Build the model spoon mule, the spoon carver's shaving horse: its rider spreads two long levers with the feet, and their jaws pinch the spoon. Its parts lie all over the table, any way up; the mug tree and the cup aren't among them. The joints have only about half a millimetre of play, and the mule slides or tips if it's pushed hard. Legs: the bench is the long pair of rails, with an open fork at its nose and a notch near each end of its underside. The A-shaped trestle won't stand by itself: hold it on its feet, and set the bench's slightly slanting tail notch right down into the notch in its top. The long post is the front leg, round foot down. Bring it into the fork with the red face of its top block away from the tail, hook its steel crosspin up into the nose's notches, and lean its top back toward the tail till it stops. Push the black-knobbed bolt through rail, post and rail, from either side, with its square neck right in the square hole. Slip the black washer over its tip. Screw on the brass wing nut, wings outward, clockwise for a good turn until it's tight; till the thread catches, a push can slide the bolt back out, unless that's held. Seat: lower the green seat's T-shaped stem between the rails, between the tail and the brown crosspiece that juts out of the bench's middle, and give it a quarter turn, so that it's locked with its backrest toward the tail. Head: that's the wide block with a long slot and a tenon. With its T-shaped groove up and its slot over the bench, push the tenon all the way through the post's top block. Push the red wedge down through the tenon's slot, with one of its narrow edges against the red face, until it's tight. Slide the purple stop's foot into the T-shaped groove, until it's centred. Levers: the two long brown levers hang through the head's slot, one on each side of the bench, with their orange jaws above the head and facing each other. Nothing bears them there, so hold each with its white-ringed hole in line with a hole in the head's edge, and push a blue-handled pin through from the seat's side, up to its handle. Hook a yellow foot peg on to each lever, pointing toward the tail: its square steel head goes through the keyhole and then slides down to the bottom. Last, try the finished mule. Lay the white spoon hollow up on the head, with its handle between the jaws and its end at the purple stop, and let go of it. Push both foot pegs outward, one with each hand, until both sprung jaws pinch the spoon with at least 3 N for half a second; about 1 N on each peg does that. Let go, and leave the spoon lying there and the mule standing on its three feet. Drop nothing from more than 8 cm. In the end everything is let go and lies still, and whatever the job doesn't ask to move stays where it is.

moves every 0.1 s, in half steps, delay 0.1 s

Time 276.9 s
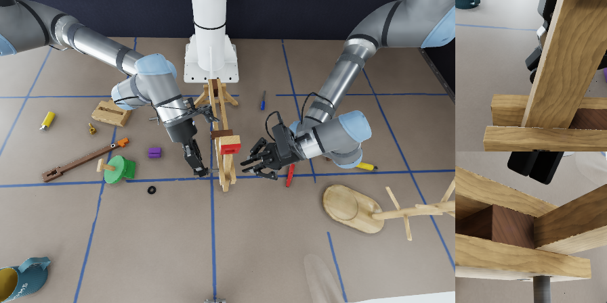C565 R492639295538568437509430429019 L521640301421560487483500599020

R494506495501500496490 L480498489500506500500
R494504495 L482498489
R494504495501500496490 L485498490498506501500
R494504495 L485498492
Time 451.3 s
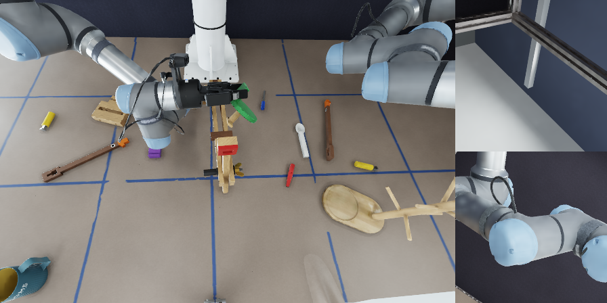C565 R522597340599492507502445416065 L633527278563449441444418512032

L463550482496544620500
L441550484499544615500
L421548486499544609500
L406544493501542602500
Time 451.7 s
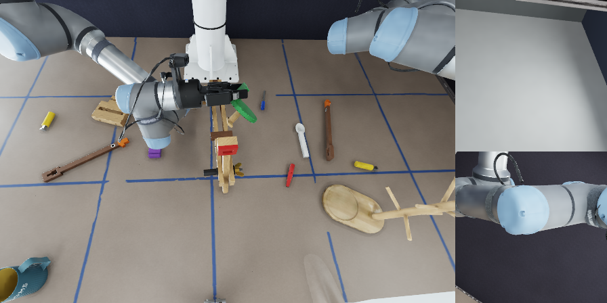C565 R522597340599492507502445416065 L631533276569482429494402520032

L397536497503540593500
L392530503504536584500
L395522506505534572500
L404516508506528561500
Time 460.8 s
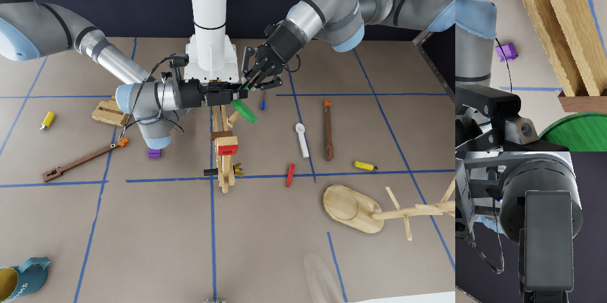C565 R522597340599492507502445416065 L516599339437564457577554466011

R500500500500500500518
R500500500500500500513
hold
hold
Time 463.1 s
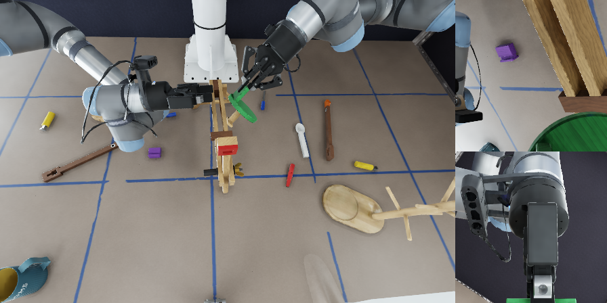C565 R501599339599492507502446416083 L516599339436564457577554466011

hold
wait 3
R502506501501504502500
R501524510502510506500
R494550521505522509500
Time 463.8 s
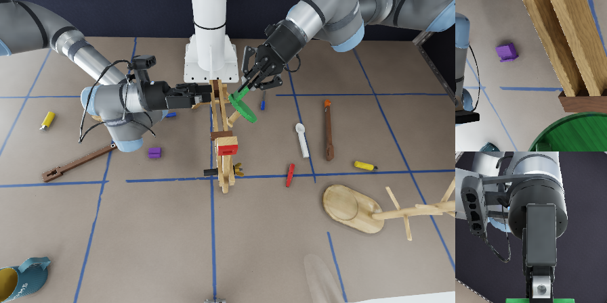C565 R500598339600493506501446416083 L516599339436564457577554466011

R484584538505534517500
R468612553506544527500
R447634568503552537500
R421646580498556549500
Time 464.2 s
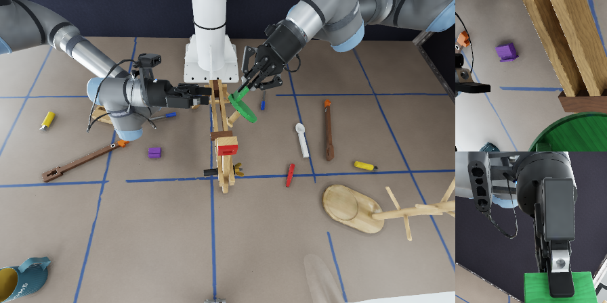C565 R499607342600499494494447415083 L516599339436564457577554466011

R398646587492556557500
R382634587485550563500
R377614585481542564500
R384588574482532558500
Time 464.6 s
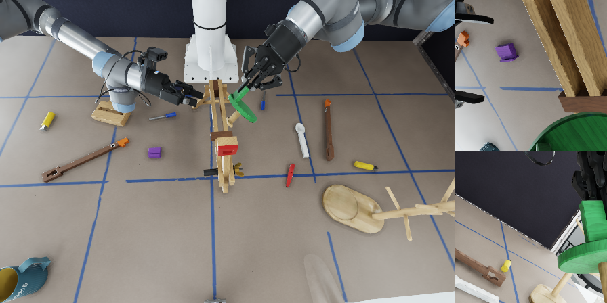C565 R488624352594519471486443419083 L516599339436564457577554466011

R406562557485522546500
R436538538488514531500
R461522522493508519500
R481510512497504509500
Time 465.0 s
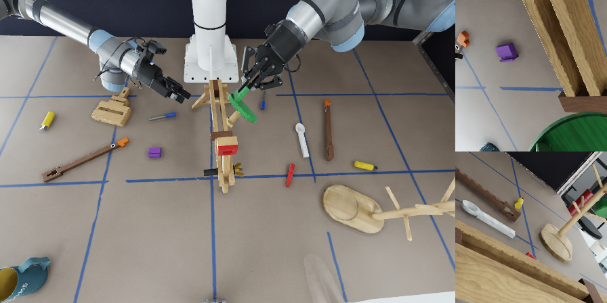C565 R476633359584535459490436424083 L516599339436564457577554466011

R492506507
R497504505
R499502504
hold
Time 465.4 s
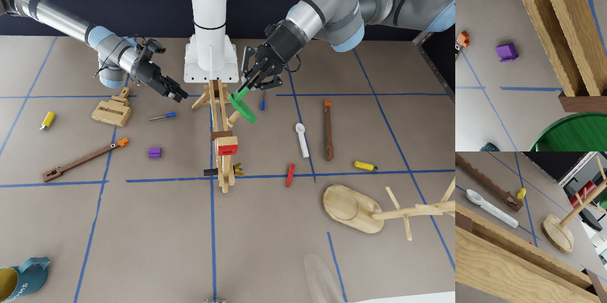C565 R475633360583537458491435425083 L516599339436564457577554466011

hold
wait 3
L498500501502500499490
L490500503505500496490
L479500506510498493490
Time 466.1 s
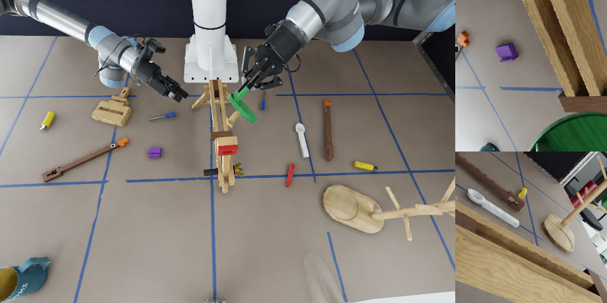C565 R475634360583537458491435425083 L516599339437564457577554466011

L467498510517496489490
L456494515523494485490
L448492522528492481490
L444488529532492480490
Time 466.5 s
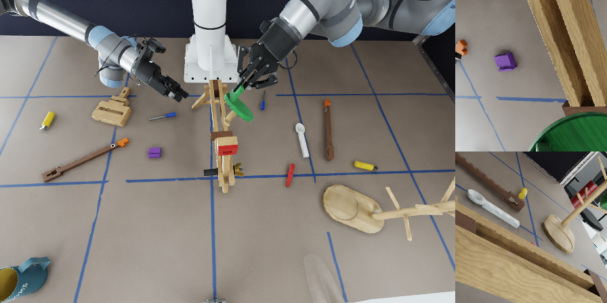C565 R475634360583537458491435425083 L513599340440570461580552471011

L444482537535490477490
L447476545537488477490
L453470552537488477490
L460466556537486477490
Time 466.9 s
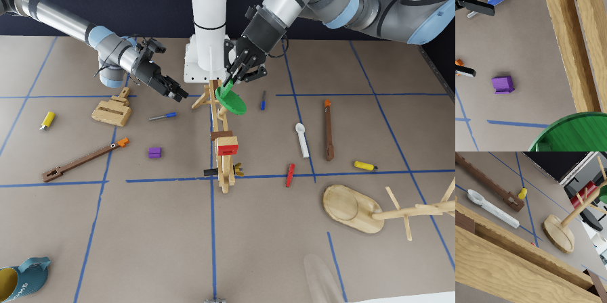C565 R475633360583537458491435425083 L506597344448580469586548481011

L467464558535488477490
L475466555530488481490
L481470549525490484490
L489476539519492488490
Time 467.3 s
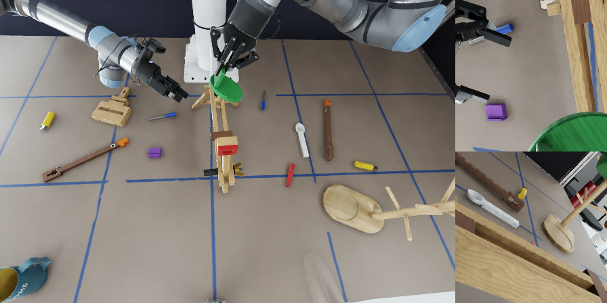C565 R475633360583537458491435425083 L502594350458588479591541492011

L493484525512494492490
L496488516507496496490
L498494509
L499496504
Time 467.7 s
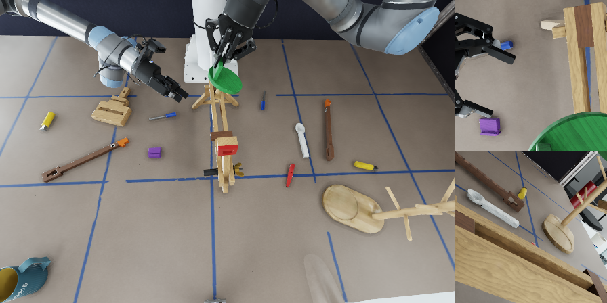C565 R475633360583537458491435425083 L501591354462591483592538498011

hold
hold
hold
L492534521510496493490
L480598560529488479490
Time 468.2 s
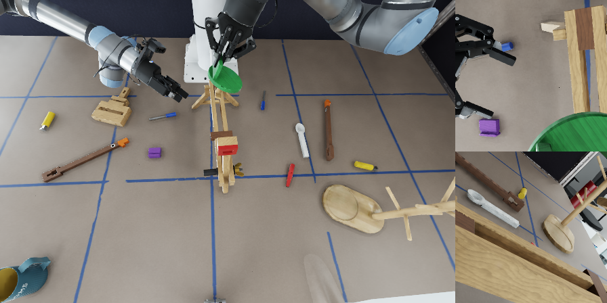C565 R475633360583537458491435425083 L500591354462591483593538498011

L476630582538484472490
L482616572534486473490
L489582553523490481490
L495548531513494488490
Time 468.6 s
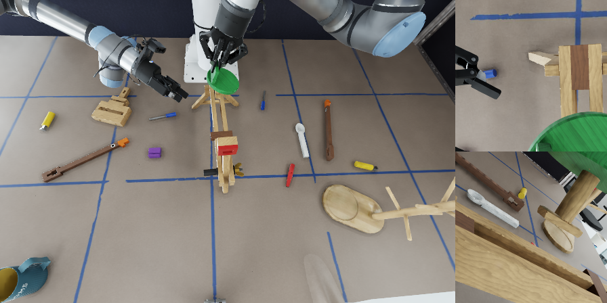C565 R475634360583537458491435425083 L498603362471596493595529507011

L498524515507496494490
L498512507
L499506502
hold
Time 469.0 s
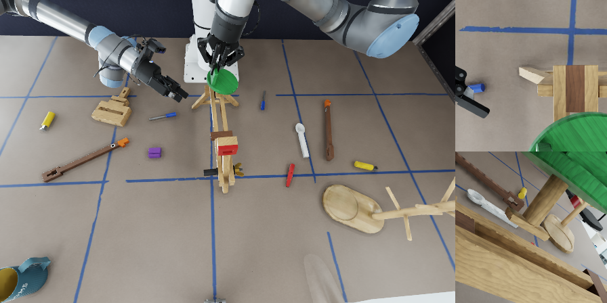C565 R475634360583537458491435425083 L498607365475597497596525510011

hold
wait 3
L499504498
L498508499
L496514499499502498490
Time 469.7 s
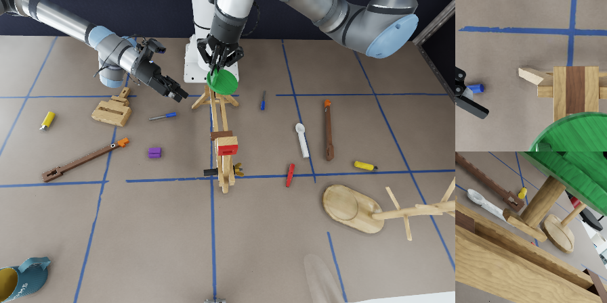C565 R475634360583537458491435425083 L497608365475597497596525511011

L496518499
L496520499501502496490
L494518500
L494516500
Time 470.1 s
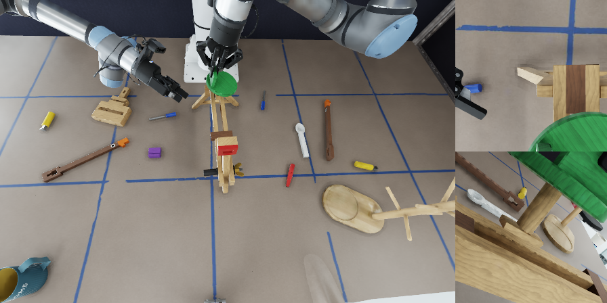C565 R475634360583537458491435425083 L497609365476597497596524510011

L496518499
L498518501
L498516501
L501514502
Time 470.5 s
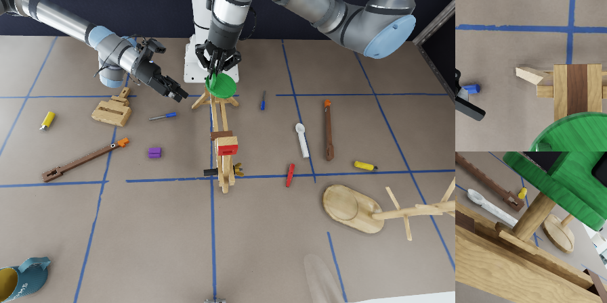C565 R475634360583537458491435425083 L496611364477597497597523510011

L502510501
L502508501
L502506501
L504504501
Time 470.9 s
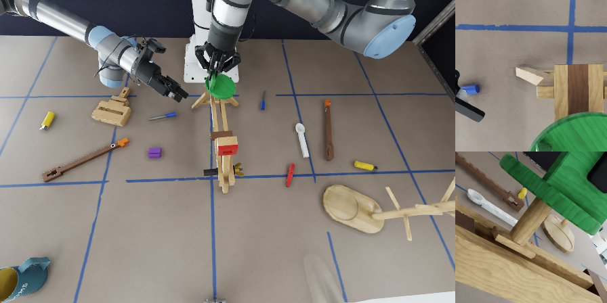C565 R475634360583537458491435425083 L496612364477597497597523510011

L507504502
L506502500
L504500501
L498500501502500493490
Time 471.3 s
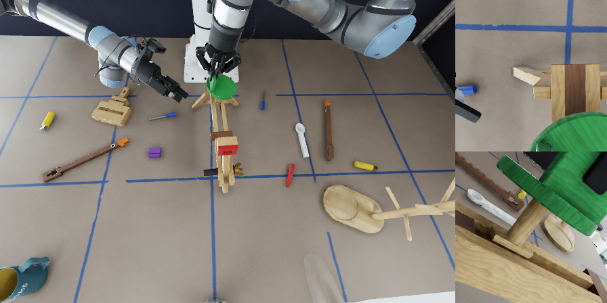C565 R475634360583537458491435425083 L497613365477597497597523510011

L494500500503500489490
L492500500503500489490
L487502500502500485490
L487502500502500485490
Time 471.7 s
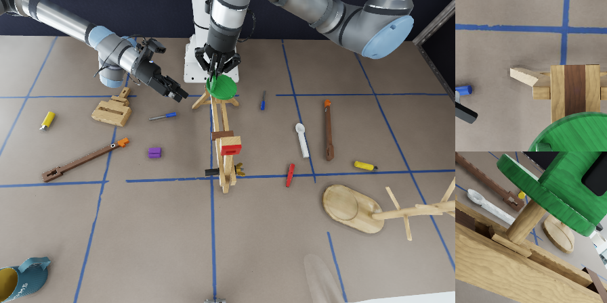C565 R475634360583537458491435425083 L496613365480598498597520510011

L485502498501502483490
L485502498501502483490
L487500498502502485490
L489500497502500487490
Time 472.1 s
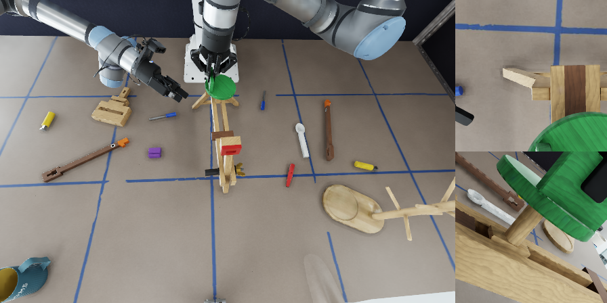C565 R475634360583537458491435425083 L495614364487599499599513510011

L489500499501500489490
L489500499501500489490
L489500499501500489490
L489500499501500489490
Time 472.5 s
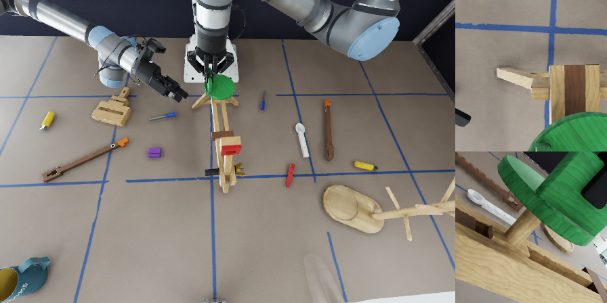C565 R475634360583537458491435425083 L494614364492600499599508510011

L491500498502500491490
L491500498502500491490
L492500500502500491490
L492500500502500491490
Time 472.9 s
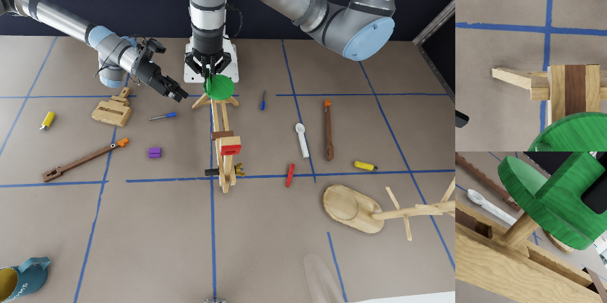C565 R475634360583537458491435425083 L493615364496600500599504510011

L492500500502500491490
L492498500500502494490
L494500500
L494500500
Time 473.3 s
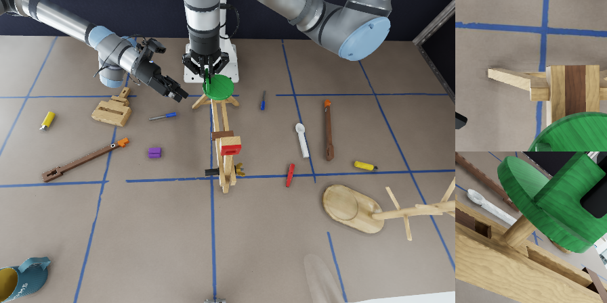C565 R475634360583537458491435425083 L492615364500600501599500510011

L496502499
L496502499
hold
hold
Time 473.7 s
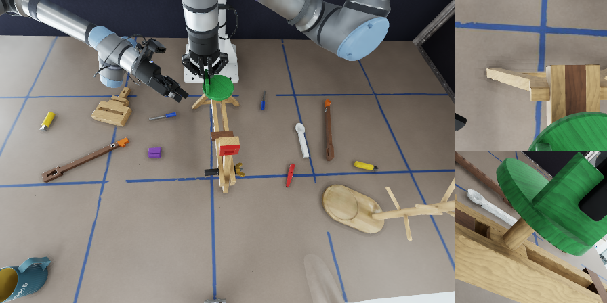C565 R475634360583537458491435425083 L492616364501600500599499510011

hold
L498498499
L498496501
L498496501
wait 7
L500506500
L500512500
L500518500
L500524500
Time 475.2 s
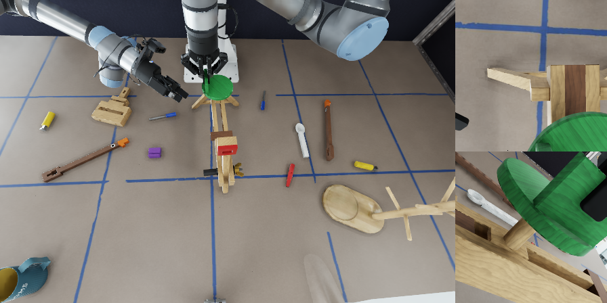C565 R475634360583537458491435425083 L492616364500600500600500510011

L502530499
L502532499
L504528499
L504526499
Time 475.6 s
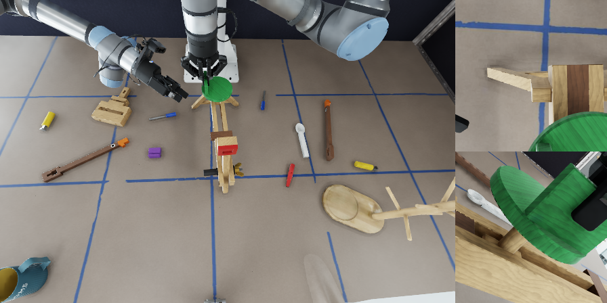C565 R475634360583537458491435425083 L491618364500600500600500509011

L504526499
L502524499
L502524499
L502524499
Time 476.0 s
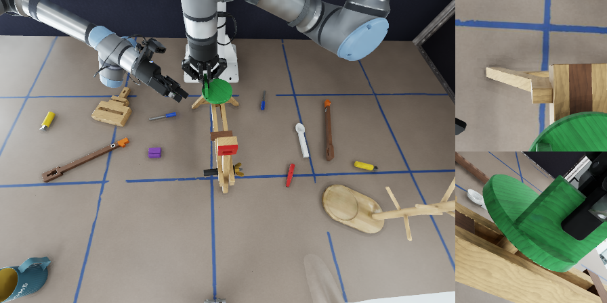C565 R475634360583537458491435425083 L491620364500600500600500509011

L502524499
L504520499
L504520501
L504518501
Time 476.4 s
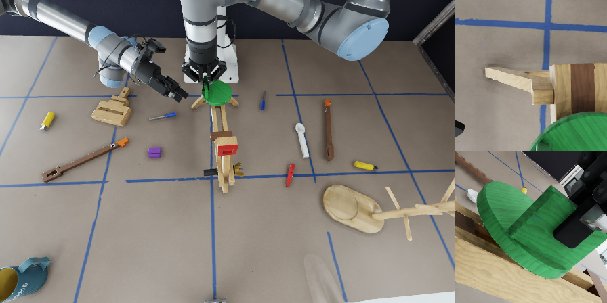C565 R475634360583537458491435425083 L491622364500600500600500509011

L504518501
L504518499
L504516499
L504514499
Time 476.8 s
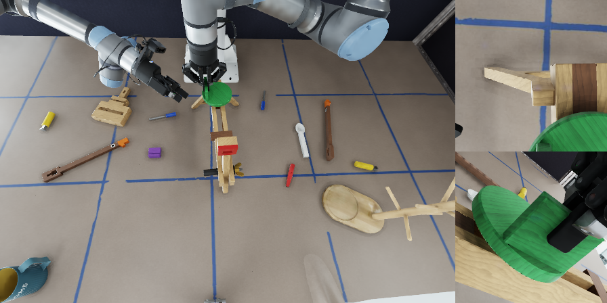C565 R475634360583537458491435425083 L491624364500600500600500509011

L504514499
L504514499
L502514499
L502512501
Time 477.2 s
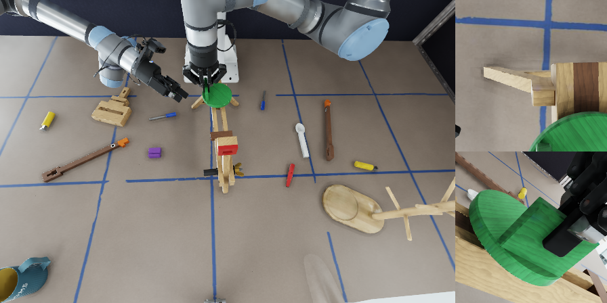C565 R475634360583537458491435425083 L491625364500600500600500509011

L502512501
L502510501
L502510499
L502510499
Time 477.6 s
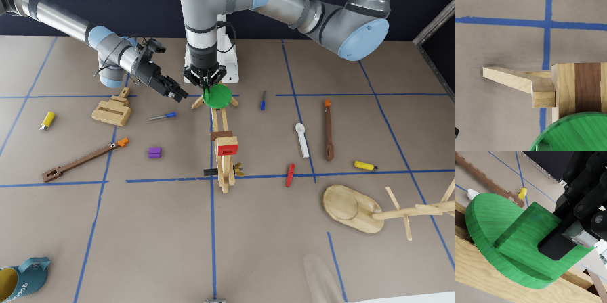C565 R475634360583537458491435425083 L491626364500600500600500509011

L502510499
L502510499
L502508499
L502506499
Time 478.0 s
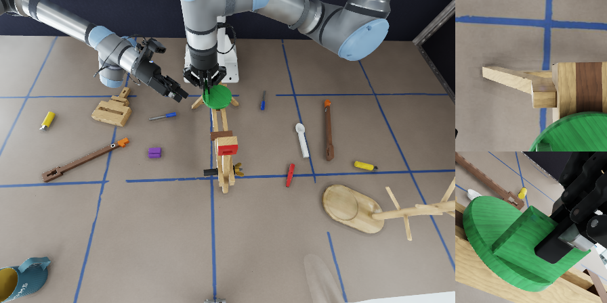C565 R475634360583537458491435425083 L491627364500600500600500510011

L502504499
hold
L502504501
L502502501
L502502501
L502502501
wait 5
L503502503501508498490
L502502506501516498490
L503502510501528498490
L502502514501538498490
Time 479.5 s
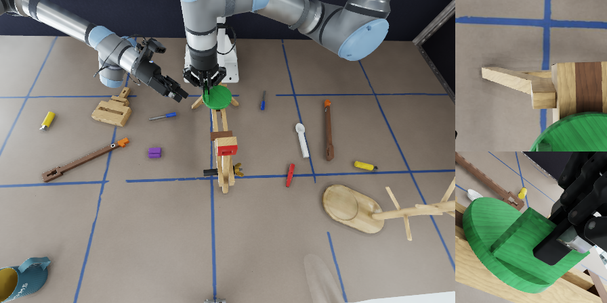C565 R475634360583537458491435425083 L491628364500600500600500507011

L503502516499546498490
L503502518500550500490
L505504517500552500490
L506504519500552500490
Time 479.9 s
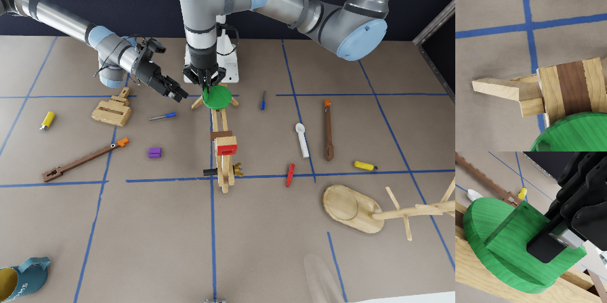C565 R475634360583537458491435425083 L491628366501600500599499489011

L506504519502554499490
L508504519502554499490
L508504519502554499490
L510504518502554499490
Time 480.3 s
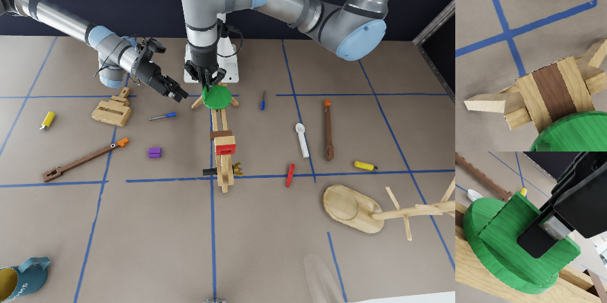C565 R475634360583537458491435425083 L491628367500600500595500467011

L511504517502554499490
L511504517502554499490
L513504517501550498490
L513504517499548498490
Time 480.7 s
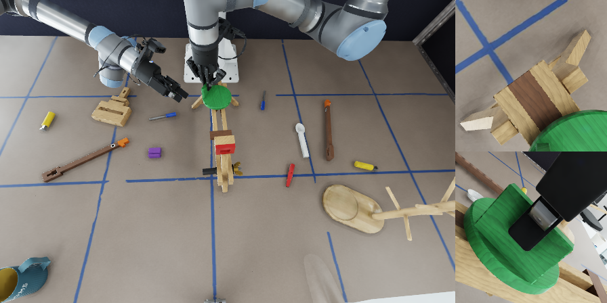C565 R475634360583537458491435425083 L492628369500600500585500447011

L513504515499544498490
L513504515500542500490
L512504513502538499490
L512504513502538499490
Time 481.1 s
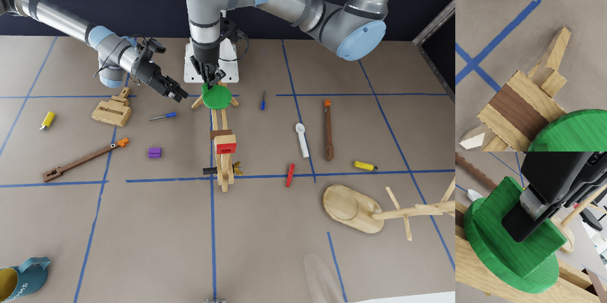C565 R475634360583537458491435425083 L493628370500600499573499432011

L512504511502536499490
L512504513501536498490
L512504513501536498490
L512504511501536498490
